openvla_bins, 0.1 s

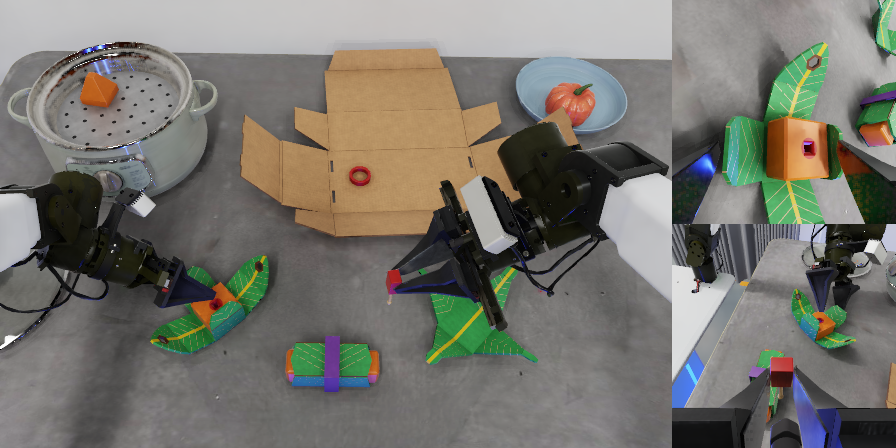R 70 59 572, -86 40 31, -18 -81 56, 16. L -191 83 728, 72 36 59, 59 14 -80, 84. Camera 689, 1 -57 -82

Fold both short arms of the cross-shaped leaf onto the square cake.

128 128 128 128 128 128 0 131 130 125 134 125 131 243
